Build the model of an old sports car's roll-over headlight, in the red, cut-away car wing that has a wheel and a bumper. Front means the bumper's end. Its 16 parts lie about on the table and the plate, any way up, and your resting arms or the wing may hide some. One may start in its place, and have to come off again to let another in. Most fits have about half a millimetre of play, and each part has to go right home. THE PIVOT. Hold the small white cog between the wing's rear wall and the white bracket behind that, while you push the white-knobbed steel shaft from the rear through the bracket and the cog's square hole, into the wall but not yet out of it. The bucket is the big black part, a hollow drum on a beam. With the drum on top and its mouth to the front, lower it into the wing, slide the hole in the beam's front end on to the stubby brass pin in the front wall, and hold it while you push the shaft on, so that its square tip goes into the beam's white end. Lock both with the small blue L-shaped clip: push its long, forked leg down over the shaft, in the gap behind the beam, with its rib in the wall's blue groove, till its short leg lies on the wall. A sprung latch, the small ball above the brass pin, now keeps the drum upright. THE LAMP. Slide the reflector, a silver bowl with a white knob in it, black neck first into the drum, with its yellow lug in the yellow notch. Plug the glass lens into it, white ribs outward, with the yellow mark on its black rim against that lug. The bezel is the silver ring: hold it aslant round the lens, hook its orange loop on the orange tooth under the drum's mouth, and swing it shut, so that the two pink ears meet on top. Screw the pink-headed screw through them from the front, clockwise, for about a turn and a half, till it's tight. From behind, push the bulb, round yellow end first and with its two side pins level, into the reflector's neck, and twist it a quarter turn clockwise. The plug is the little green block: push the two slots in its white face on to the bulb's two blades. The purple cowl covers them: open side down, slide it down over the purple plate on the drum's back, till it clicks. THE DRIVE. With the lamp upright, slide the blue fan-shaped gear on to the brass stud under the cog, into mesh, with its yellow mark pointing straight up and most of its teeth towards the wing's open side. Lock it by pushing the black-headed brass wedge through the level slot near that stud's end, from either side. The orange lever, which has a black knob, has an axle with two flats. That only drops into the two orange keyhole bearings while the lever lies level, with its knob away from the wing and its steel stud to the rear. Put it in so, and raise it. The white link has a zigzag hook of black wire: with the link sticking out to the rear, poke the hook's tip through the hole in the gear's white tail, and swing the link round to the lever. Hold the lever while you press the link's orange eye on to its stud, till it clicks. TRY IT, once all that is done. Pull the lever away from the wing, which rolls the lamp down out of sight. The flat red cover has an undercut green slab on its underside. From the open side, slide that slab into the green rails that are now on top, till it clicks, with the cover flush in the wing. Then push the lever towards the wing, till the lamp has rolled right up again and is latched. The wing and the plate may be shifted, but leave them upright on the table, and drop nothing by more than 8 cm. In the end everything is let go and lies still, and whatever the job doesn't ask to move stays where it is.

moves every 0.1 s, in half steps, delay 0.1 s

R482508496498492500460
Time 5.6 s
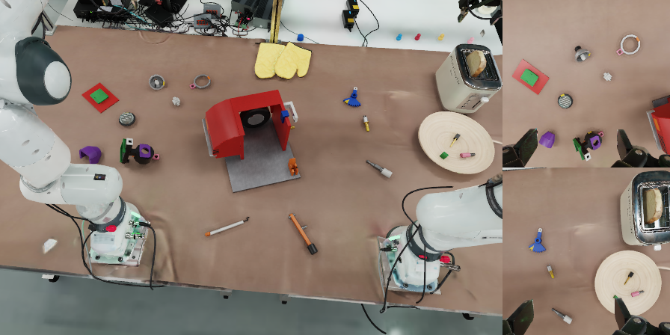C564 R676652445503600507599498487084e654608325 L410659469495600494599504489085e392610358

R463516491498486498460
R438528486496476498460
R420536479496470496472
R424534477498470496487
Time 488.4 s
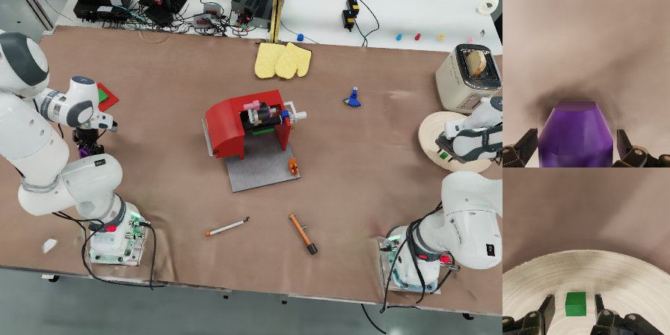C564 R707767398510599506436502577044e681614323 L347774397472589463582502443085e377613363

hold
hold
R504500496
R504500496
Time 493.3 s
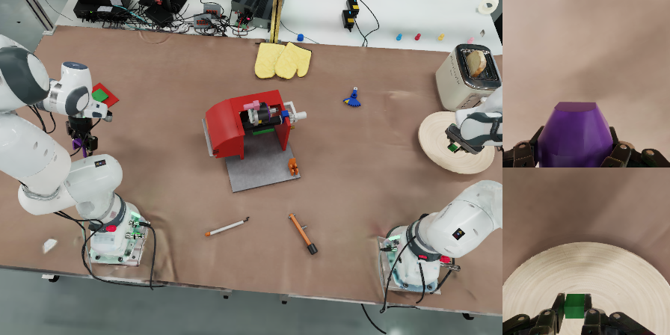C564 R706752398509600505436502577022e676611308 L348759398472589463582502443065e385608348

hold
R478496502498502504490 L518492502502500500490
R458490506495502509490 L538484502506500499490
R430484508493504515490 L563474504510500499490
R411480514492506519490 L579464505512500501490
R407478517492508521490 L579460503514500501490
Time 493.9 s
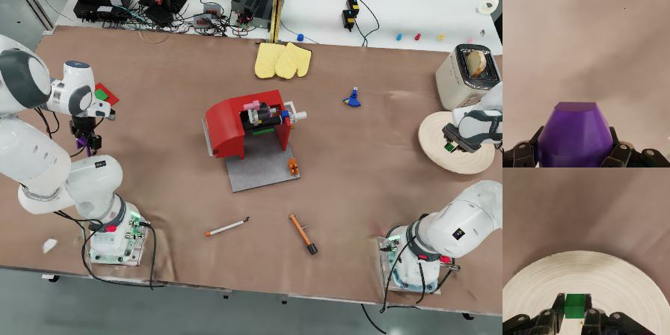C564 R700751398505600501437502578022e678611307 L355757399474590465582502443065e387608344

R401478519490508523490 L580456501514500501490
R400476521488510525490e530512503 L580456501516500501490
R398474524486510525490e531512511 L582458500518498500490
R422478521490508519490 L558468501514498503490
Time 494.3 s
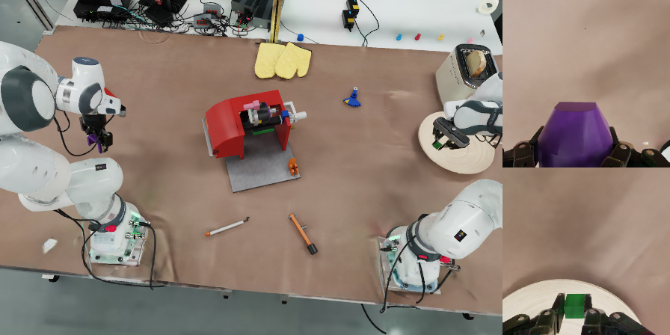C564 R686748399495600496440500580022e681612305 L368752399476593471582503443065e392607333

R422480521490508521490 L558468501514498503490
R417480520490508523490 L562468502514498501490
R407478519488508525490 L577464505514498499490
R421480519490508519490 L563468504512498501490
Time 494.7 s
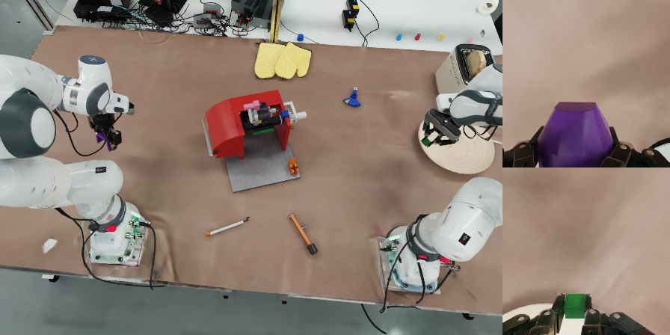C564 R676746400487599493442498581022e683613306 L377748399478595476581505442065e394608324

R420480522490508519490 L563466506514500501490
R414478522488508521490 L567464506514500501490
R404476523486508523490e519510536 L577462507516500499490
R420480522490508519490e519510532 L561468504514500501490
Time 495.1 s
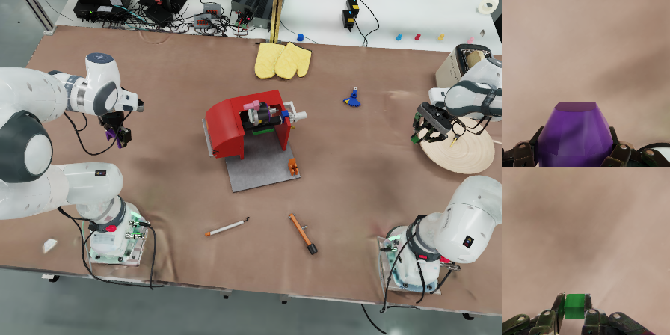C564 R663743402477597488445498583022e685614309 L389743400480596482580505440065e394609314

R416478522490508521490 L563466506514500501490
R410476520488510523490 L565466506514502499490e481514452
R400472521486510527490 L577462507514502497490e478514454
R418476522490508521490 L563468506512502499490
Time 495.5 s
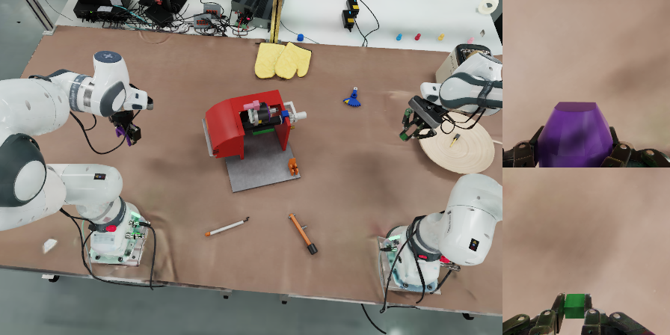C564 R651740403468593484448497585022e687615312 L400739401482598489578507438065e392611307

R416476524490508521490 L565466508512502499490
R412474524488508521490 L569462510512504499490
R402472525486510523490 L580458513512504497490
R418474524490508519490e516512541 L565462512510502499490
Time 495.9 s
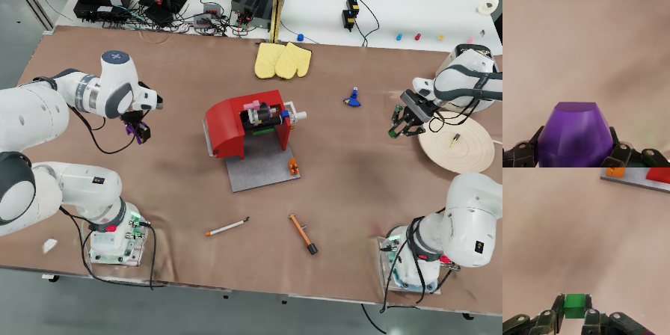C564 R639738405459589480451497587022e689616317 L410735400485599494575507434065e389613303

R416474524490508519490e518516541 L570460514510504497490
R408472525488510523490 L574460515510506497490
R396468526486510527490 L584456516510508497490
R416472524490510523490 L570462514508506497490
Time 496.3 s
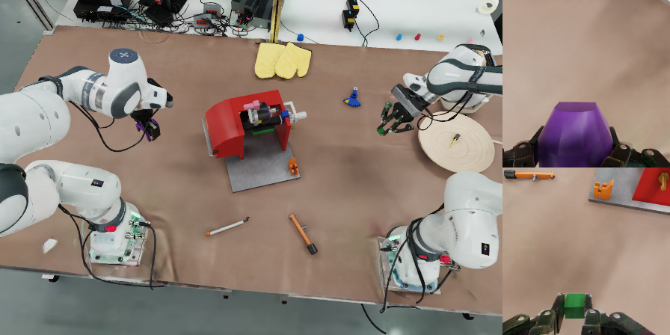C564 R630736406453585478453497588022e690618321 L419731401488599498572508431065e387614301

R414470524490508523490 L574460513508506497490
R410470526488510523490 L576460513508508497490
R398468530488510525490 L586458514508510497490
R414472528490510521490 L572464513506506497490
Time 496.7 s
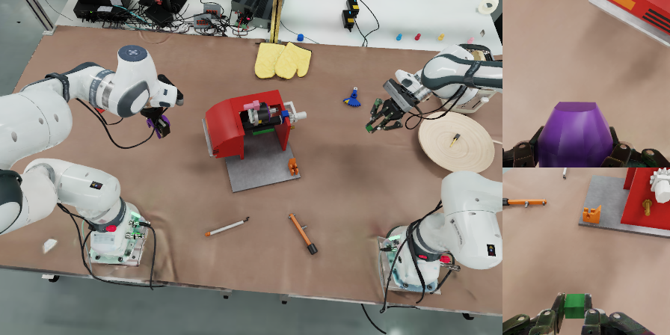C564 R616732407443578474457498590022e693620327 L431725402491600503566508425065e386614301

R412472530490510521490 L576464513504508498490
R409472533490512521490 L580466515502510498490
R399470536490512523490 L592464516502514498490
R413476534492512521490 L580472515500510498490
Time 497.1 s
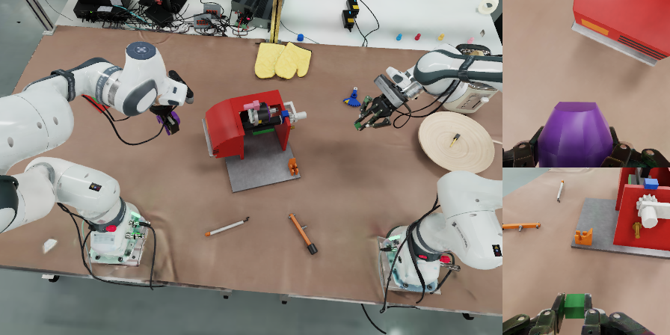C564 R606730408437572472459499591022e694623332 L439720402493600507561510421065e385614301

R409474537492512521490e511530553 L586474514498512498490
R407472537492512523490 L590476518496514498490
R397468540490514525490 L600474519494518499490
R413474536492512521490 L586482518492516499490
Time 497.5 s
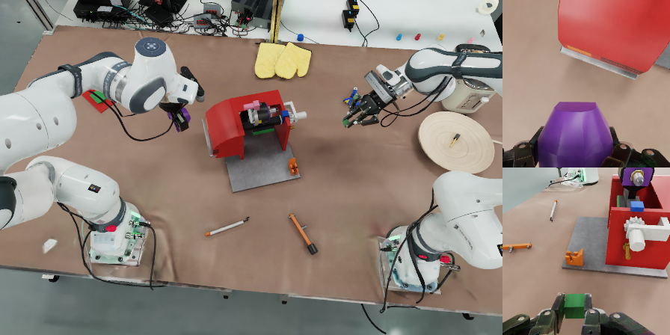C564 R593727410429564470462500592022e696627339 L451714402496599510554511416065e385613303

R411474536490512521490 L590482520492518499490
R407472537490514521490 L594482519490520501490
R397470540488514523490 L602476521490522501490
R413476536492512519490 L588482520490518501490
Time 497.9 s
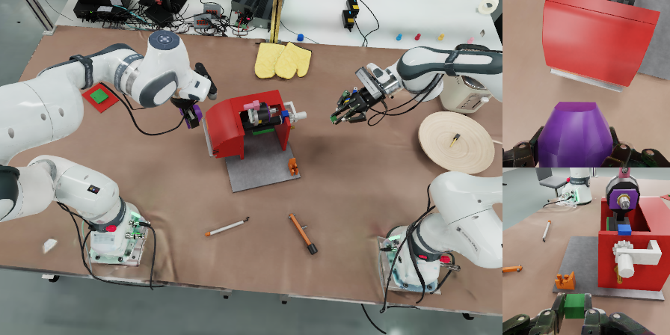C564 R583724411424557470464502593022e697631345 L460711402498600509546509412065e386611308

R409476537492512521490 L590480522490518501490
R407474537490514521490 L593482524490520501490
R397470540488514523490 L601478525488522501490
R415476536490512519490 L587484524490518503490
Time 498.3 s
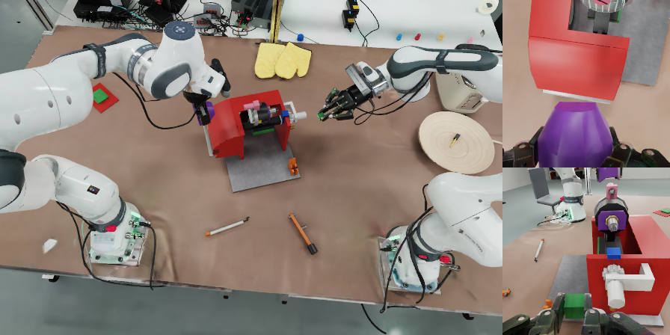C564 R571721413418548470467503594022e697636352 L471706402499600507536507407065e389609314

R411476536490512521490 L579488527490516503490
R407476539490514521490 L571492530490514505490
R401474539488516523490 L567492530490514505490
R415478536492514519490 L555496531492512505490
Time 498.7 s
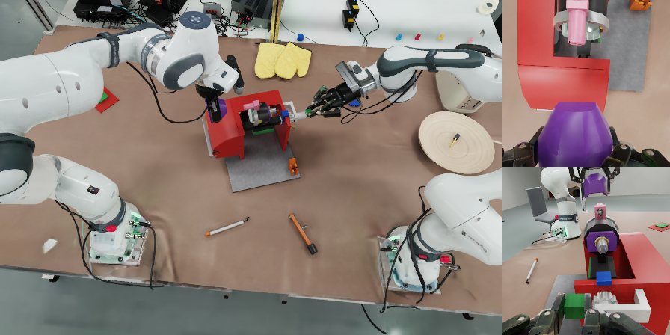C564 R559718415413539470470505595022e696642360 L481702401501600503528503404065e393608321

R421480533492512517490 L541502532496508504490
R431484533493510515490 L525508532499504506490
R439484534493510513490 L515512531501502506490
R445488533495510511490 L511512529501500506490
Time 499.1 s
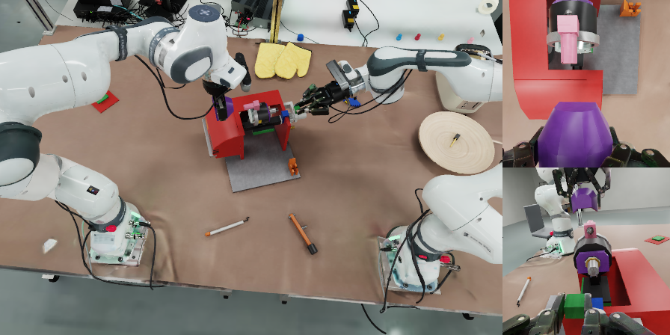C564 R549715416409531471472507596022e695649366 L485700402501600501524500403065e395607325

R459492530497510508490 L511510529
R472496527498508504490e486514517 L511510529
R478500522500508502490 L511510529
R478504520502508502490 L511510529
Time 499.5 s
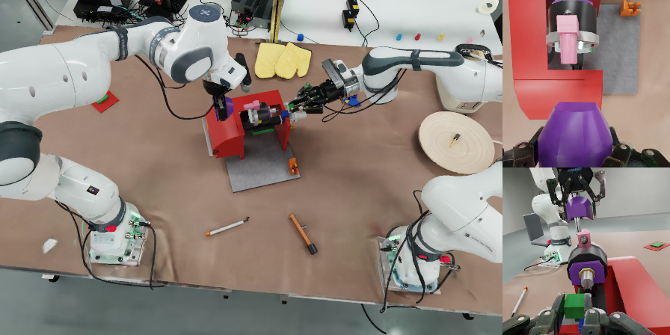C564 R545714417408526471472509596022e694653369 L485701402501600500524500403065e395607325

R476510518502508500490 L511510529
R471512515502506500490 L512512525
R469516513 L510514517
R469516513504506500490 L507512511
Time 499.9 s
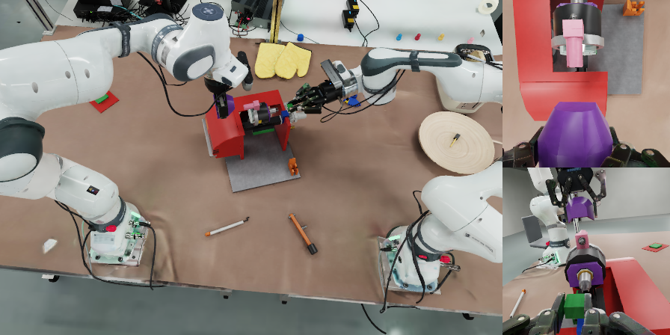C564 R543715417407525472473509596022e693654370 L486701404500600502522502402065e396607328

R469516515504506500490 L503510506
R475514516504506500490 L498506504
R479510516504504500490 L496504502
R484508520504504500490 L496504502
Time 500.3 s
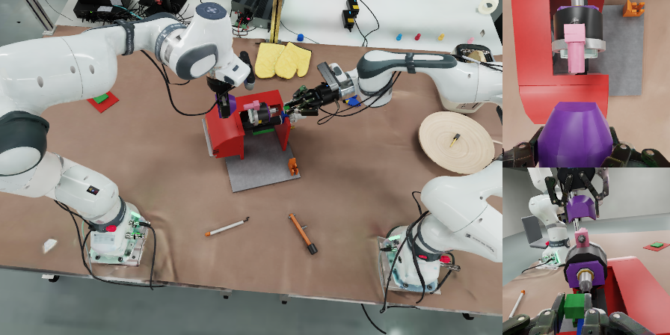C564 R541716416407525472473510596022e692655372 L487701405500600501522501402065e397607330

R488506521506506499490 L496504502
R488504521506506499490 L496504502
R488504519506504499490 L496504502
R488504517506504499490 L496504502
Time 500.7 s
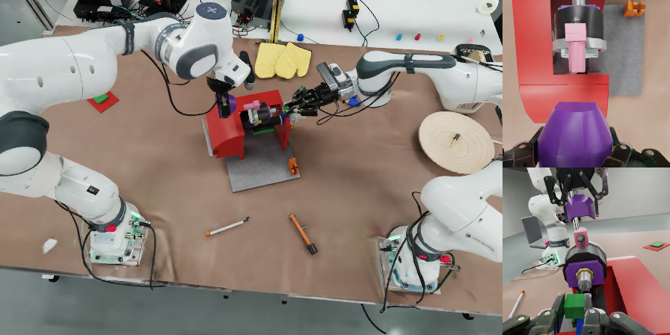C564 R541717416407525472474510596022e692656372 L487701405499600501523501403065e397607330

R488504517506504499490 L498504502
R488504517506504499490 L498504502
R488504517506504499490
R488504517506504499490
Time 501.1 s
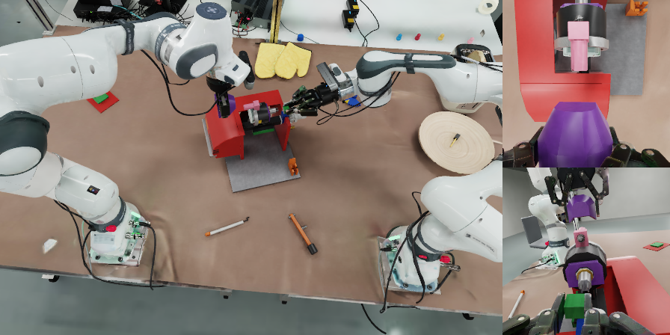C564 R541717416407525472474510596022e692656372 L487701405499600501524501403065e397607330

R490504517506504499490
R491504513
R495502507
R498502504
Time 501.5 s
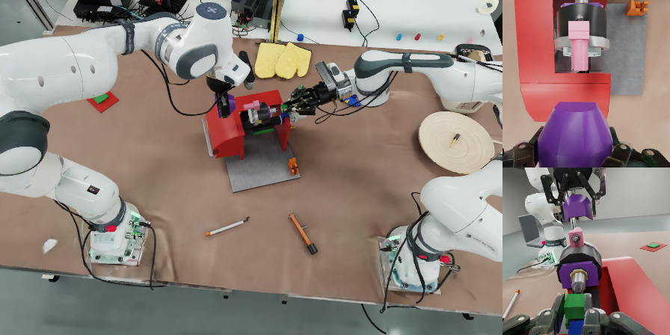C564 R539717418407526473475508596022e691656373 L487702405499600501524501403065e397607330

hold
R502500504
R502500504
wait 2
R500500502504502502490
R500500502510500503490
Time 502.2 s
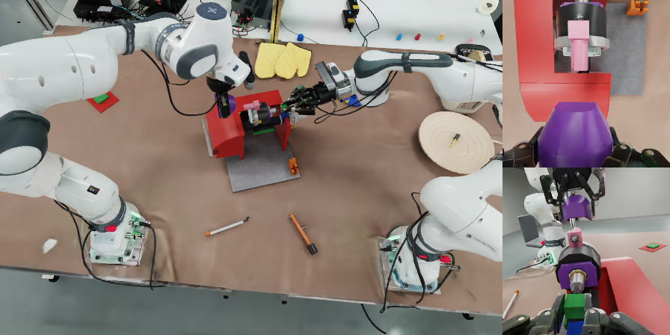C564 R539717418407526474475508597022e690656373 L487702405499600501524501403065e397607330

R500502500508500501490
hold
hold
hold
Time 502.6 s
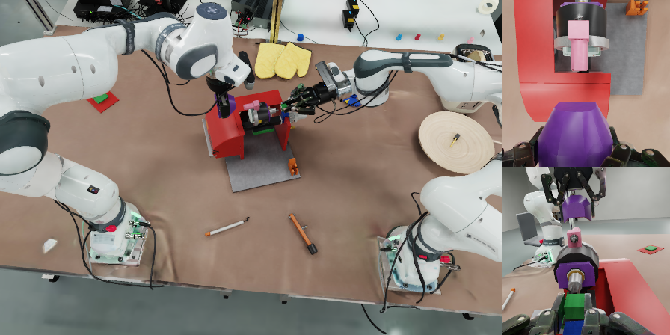C564 R539717419407526475475504597022e690656373 L487702405499600501524501403065e397607330

hold
R500500496
R500500496
R502500496
R502500496
R502500496
R502500496
R502500496
R502500496
R502500496
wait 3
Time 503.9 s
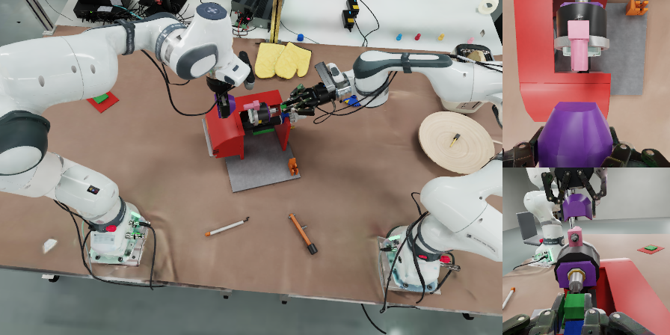C564 R539717419407526475475504597022e690656373 L487702405499600501524501403065e397607330

R502496500
R502496500
R502496500
R502496500
R502498500
R502498502
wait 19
R498500496
R493500495
R489500495
R486500495
R484500497
R482502500
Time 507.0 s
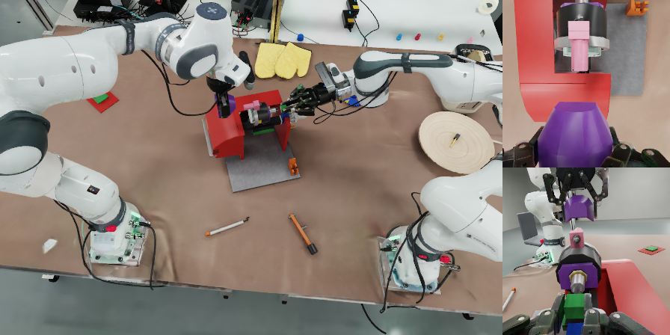C564 R538717418407526475475504597022e690656373 L487702405499600501524501403065e397607330

R482502500
R482502502
R485502507494502499490
R487502513490504497490
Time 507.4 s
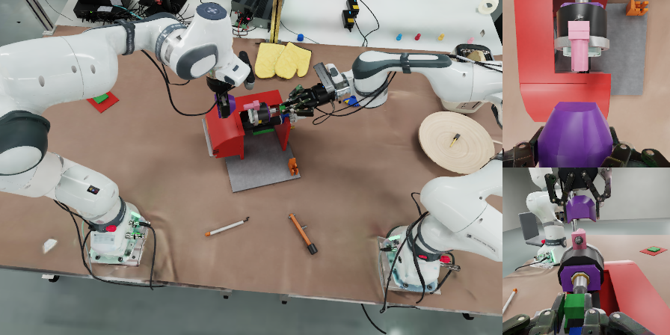C564 R537717417407526474474504596022e690656373 L487702405499600501524501403065e397607330

R489506509490504497490
R490510505491502495490
R488508499504500500490
R487504495516498503490
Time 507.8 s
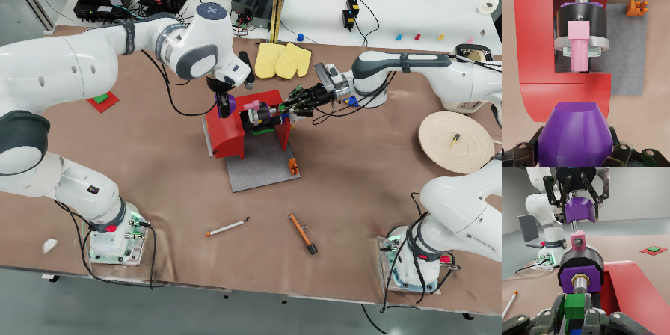C564 R537716417407525474474506597022e690656373 L487702405499600501524501403065e397607330

R486500501516500503490
R487496507512502503490
R485500507502502500490
R482506504494502499490
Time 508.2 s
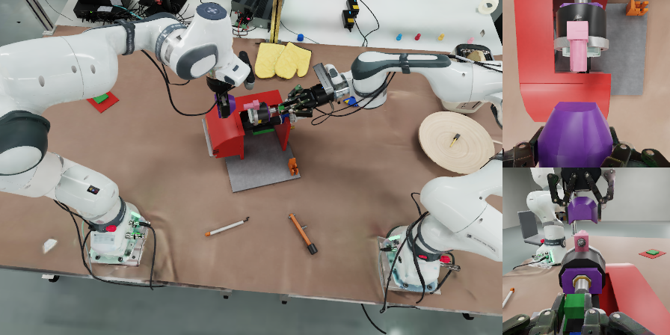C564 R536716416407525475474500597022e690656373 L487702405499600501524501403065e397607330

R482506504492502497490
R482506504492502497490
R482506504494502499490
R482506504
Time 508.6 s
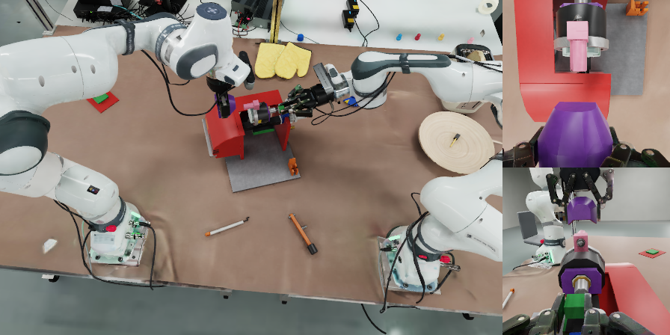C564 R536716416407525475474501597022e690656373 L487702405499600501524501403065e397607330

R482506504
R482506504
R482506504
R482504504
R482504506
R484502503
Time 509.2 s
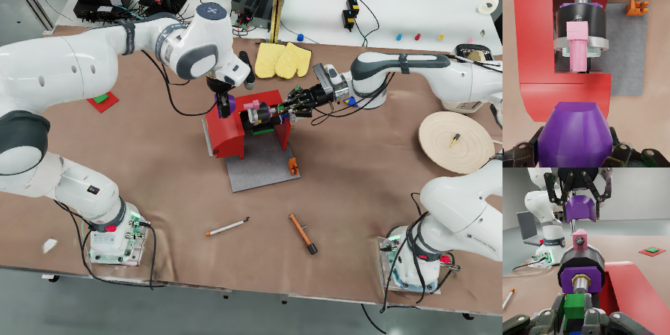C564 R536717416407526475475503597022e689656374 L487702405499600501524501403065e397607330

R484500503
R484500501
R484500501
R484500501
R484500501
R484500501
R484500501
R484500501
R490500503498500500490
R496500504496502498490
R503500506
R503500506
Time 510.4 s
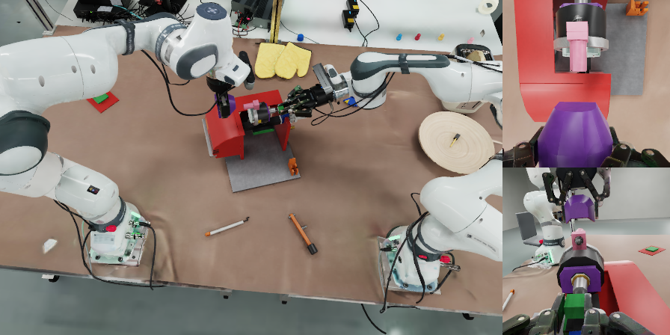C564 R536717417407526475475504597022e689656374 L487702405499600501524501403065e397607330

R507500509
R509500511
R509500511
R509500511
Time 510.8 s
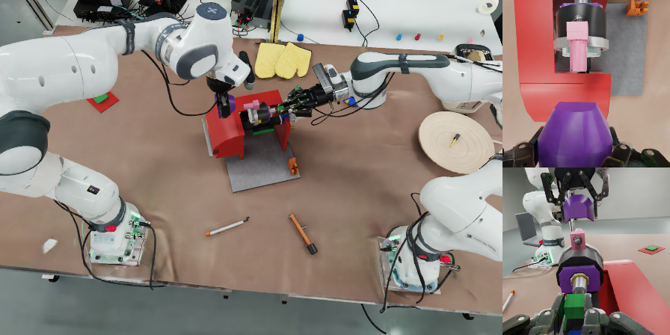C564 R536717417407526475476505597022e689656374 L487702405499600501524501403065e397607330

R507500509
R507500509
R507500509
R507500509
R507500509
R507500507
R507500505
R504500502
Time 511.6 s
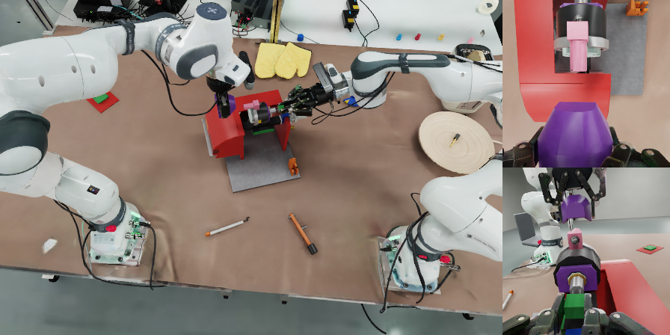C564 R537717418406526476477505597022e689656374 L487702405499600501524501403065e397607330

R504498500
R504498498
R504498498
R504498498
R504498498
R504498498
R504498498
R504498498
R504498500
R504500500
hold
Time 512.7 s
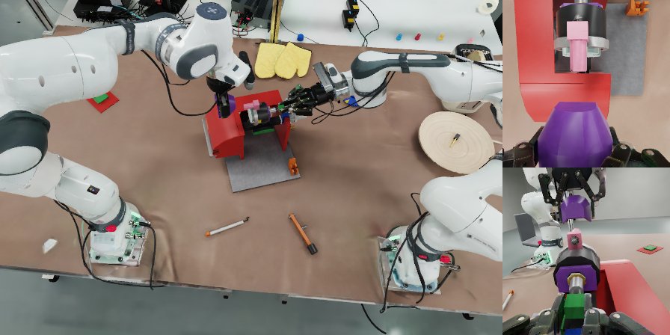C564 R537717418406526476476505597022e689656374 L487702405499600501524501403065e397607330

R504502500
R504502500
R502504498498498498490
R500504498
R496504498
R492504499
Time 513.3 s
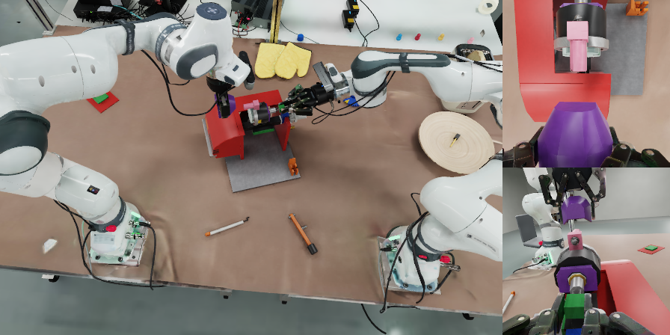C564 R537717418407525475476506597022e689656374 L487702405499600501524501403065e397607330

R488504497
R486504497
R484504497
R484504499
R484506499
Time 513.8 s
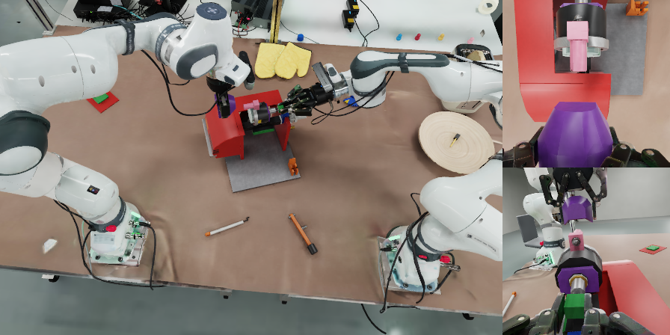C564 R536717417407525474475506597022e689656374 L487702405499600501524501403065e397607330

R482506500
R482506500
R482506502
R484506501
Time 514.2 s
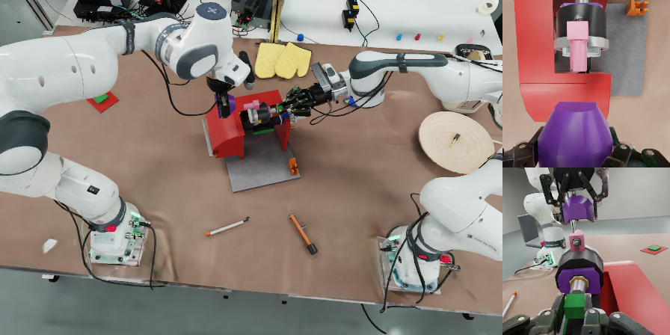C564 R535717417407525474474507596022e688656375 L487702405499600501524501403065e397607330

R484506503
R484506503
R486506503
R486504503
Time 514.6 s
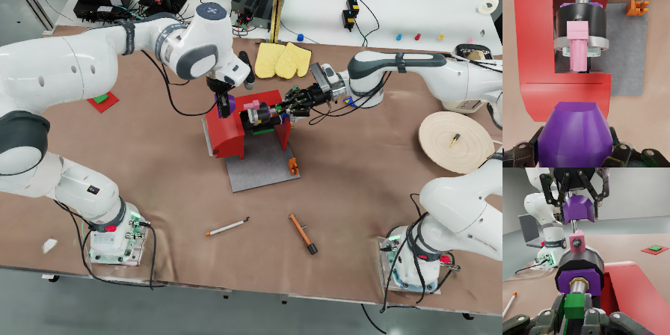C564 R534717416407525473474507596022e687656375 L487702405499600501524501403065e397607330

R488504505
R488504505
R488504505
R488506505
R488506505
R490504503
